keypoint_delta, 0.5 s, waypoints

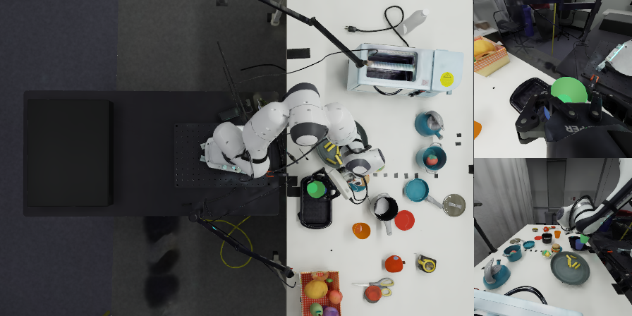R 381 1847 -119, -68 58 -44, -57 -4 82, 78. Camera 1992, 2 100 1, 100 -2 0

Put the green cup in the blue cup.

R523528496489508534534516467
